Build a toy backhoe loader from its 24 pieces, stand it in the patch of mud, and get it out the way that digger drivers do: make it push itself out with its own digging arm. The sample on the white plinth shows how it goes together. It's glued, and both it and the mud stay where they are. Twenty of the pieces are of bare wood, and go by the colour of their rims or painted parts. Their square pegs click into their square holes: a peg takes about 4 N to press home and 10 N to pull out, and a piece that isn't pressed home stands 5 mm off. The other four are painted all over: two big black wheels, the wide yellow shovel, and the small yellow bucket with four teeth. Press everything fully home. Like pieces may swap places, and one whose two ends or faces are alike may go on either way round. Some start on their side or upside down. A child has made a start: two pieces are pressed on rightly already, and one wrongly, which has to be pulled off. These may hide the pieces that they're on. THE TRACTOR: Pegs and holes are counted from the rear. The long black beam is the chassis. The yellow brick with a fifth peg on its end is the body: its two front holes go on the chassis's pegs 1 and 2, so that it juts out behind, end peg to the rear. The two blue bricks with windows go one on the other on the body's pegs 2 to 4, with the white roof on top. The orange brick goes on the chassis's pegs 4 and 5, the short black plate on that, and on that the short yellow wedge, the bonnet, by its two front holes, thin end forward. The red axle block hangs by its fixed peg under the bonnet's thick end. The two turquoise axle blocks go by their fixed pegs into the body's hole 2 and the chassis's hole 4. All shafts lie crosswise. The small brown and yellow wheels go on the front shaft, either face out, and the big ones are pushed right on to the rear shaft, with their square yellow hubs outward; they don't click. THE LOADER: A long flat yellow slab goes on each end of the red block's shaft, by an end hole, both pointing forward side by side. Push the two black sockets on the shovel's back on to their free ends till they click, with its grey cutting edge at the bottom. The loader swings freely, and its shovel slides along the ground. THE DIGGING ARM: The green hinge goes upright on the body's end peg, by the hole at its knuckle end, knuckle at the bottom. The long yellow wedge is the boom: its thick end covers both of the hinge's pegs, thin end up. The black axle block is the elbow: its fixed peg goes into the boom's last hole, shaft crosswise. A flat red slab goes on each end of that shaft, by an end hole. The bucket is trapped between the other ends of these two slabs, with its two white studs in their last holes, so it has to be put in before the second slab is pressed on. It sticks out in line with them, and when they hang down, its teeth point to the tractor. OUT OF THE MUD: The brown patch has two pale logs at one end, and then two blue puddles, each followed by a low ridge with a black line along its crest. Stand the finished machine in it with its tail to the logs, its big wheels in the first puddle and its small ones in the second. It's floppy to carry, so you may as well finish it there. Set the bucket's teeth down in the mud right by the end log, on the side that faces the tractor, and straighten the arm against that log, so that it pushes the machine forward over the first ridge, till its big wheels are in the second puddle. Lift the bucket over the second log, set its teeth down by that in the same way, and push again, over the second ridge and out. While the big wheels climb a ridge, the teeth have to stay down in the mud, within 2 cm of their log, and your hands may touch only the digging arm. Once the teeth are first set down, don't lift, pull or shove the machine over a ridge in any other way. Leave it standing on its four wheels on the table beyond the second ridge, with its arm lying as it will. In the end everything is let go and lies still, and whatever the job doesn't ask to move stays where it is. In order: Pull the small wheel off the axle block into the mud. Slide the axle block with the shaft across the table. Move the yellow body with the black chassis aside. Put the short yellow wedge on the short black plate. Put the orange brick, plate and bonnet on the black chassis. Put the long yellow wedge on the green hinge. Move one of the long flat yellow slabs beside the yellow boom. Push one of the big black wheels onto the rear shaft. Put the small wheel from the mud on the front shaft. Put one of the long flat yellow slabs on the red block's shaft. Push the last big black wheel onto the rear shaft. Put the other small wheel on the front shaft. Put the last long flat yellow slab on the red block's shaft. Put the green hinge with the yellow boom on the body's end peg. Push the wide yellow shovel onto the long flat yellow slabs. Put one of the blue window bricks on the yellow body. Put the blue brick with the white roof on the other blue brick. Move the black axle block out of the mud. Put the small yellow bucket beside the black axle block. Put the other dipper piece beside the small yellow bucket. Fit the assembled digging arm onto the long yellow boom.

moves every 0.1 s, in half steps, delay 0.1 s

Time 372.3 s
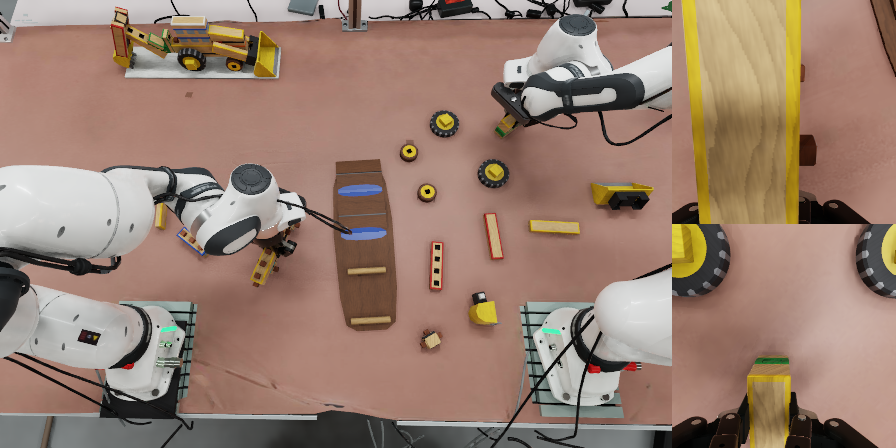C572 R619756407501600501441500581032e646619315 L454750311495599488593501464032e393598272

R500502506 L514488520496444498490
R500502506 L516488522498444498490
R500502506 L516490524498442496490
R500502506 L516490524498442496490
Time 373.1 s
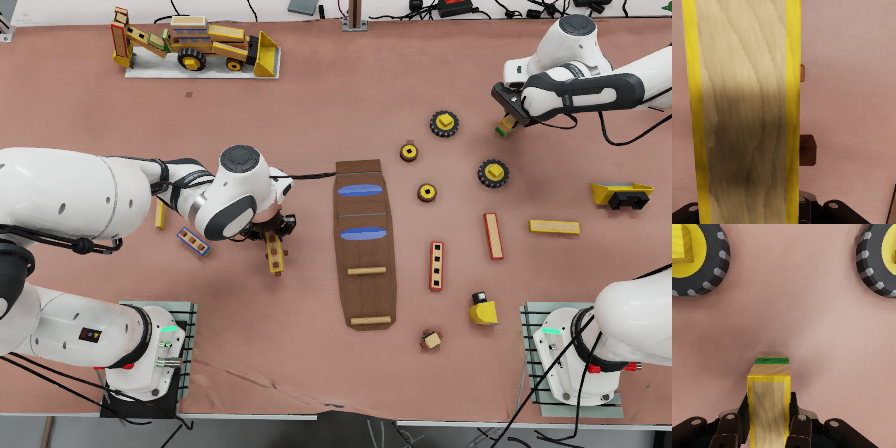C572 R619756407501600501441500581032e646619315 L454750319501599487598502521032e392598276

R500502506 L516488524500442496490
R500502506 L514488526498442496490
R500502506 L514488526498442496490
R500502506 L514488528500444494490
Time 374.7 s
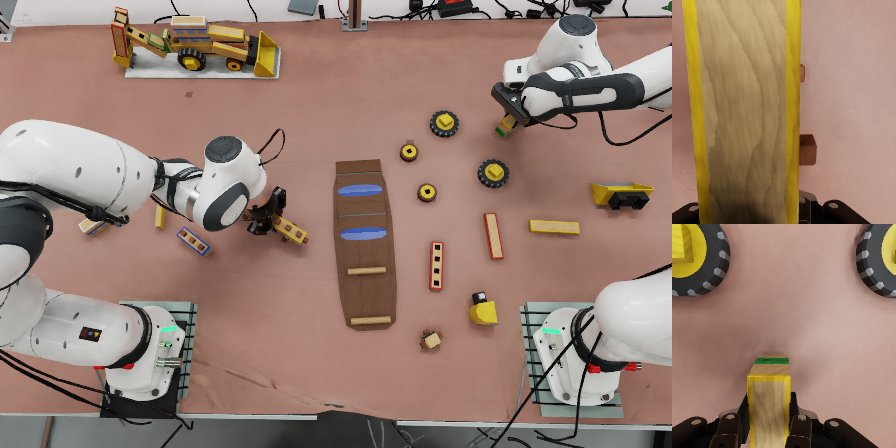C572 R619756407501600501441500581032e646619315 L455755331512599491551501586032e393601286

R500502506 L512504502
R500502506 L512504502
R500502506 L512498502
R500502506 L510498502
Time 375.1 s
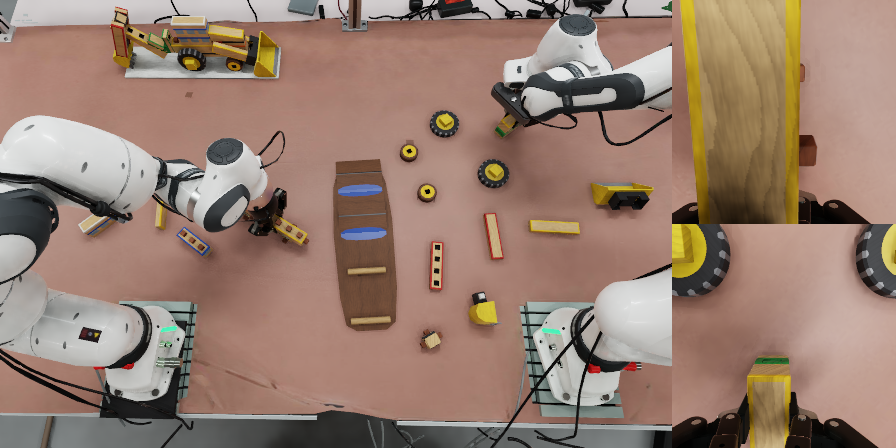C572 R619756407501600501441500581032e646619315 L455757331512599491551501586032e393602289

R500502506 L510496502
R500502506 L510496502
R500502506 L510496502
R500502506 L510496502
R500502506 L510496502
R500502506 L508496500
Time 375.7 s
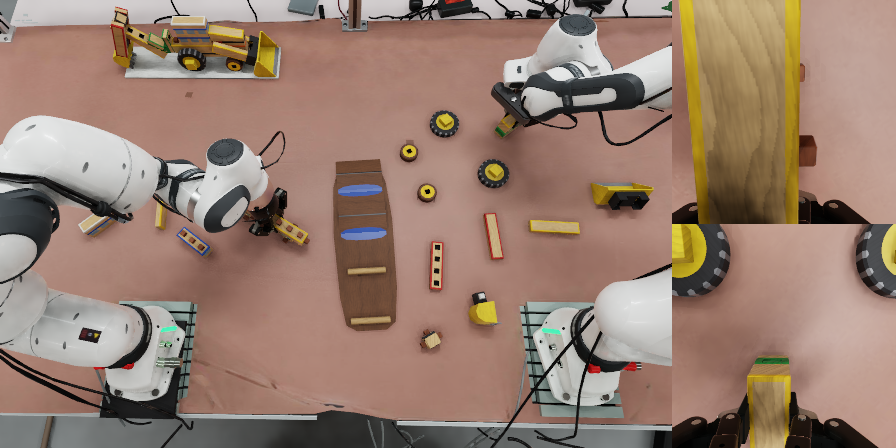C572 R619756407501600501441500581032e646619315 L456757331512599492551501586032e393602289

R500502506 L506496500
R500502506 L502496500
R500502506
R500502506 L496498500
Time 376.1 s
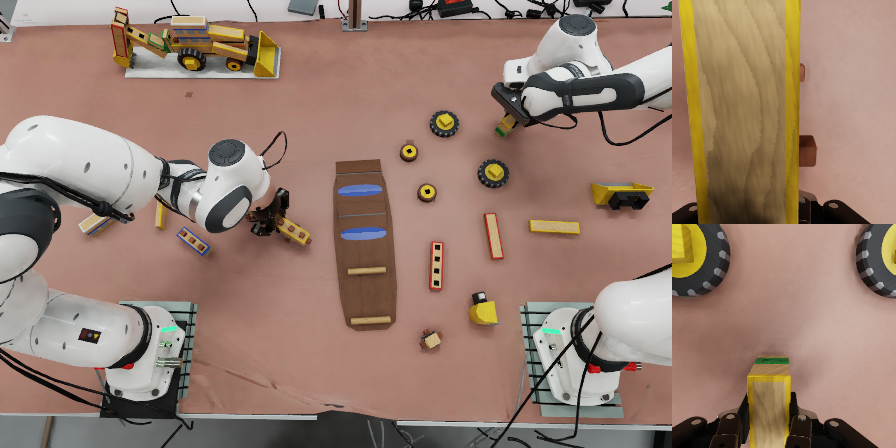C572 R619756407501600501441500581032e646619315 L457757331513599492552500586032e393602289

R500502506 L496498500
R500502506 L496498500
R500502506 L496498500
R500502506 L498498500
R500502506
R500502506
R500502506
R500502506
R500502506
R500502506
R500502506
R500502506
R500502506
R500502506
R500502506498500502490 L498500498
R500504506496500504490
R502504508494500508490 L498502498
R502504508492500508490
R502506508492500510490
R502506506492500512490 L498498498500500500514
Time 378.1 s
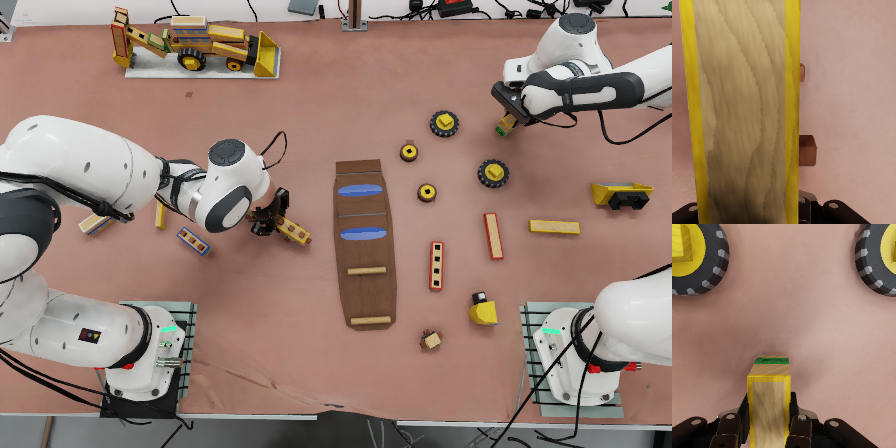C572 R619756407501600500441501581032e647619316 L457757331512599492551500586032e393602289

R502506504492500512490 L498496498500500500512
R502504502494498512514 L498496498500500500512
R500502502494498510512 L498496498500500500508
R500502502494498510512 L496488500
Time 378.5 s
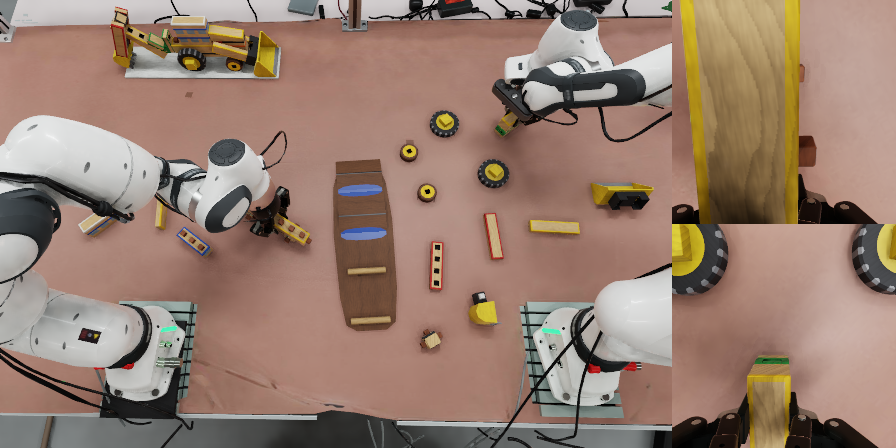C572 R620756408500600499442501581034e647620316 L457757331512599493551500586044e393602289

R500502502494498510507 L494480500
R498486502496498508500 L492460500
R496470500496498508500 L490442500
R494446500498498508500 L490432500
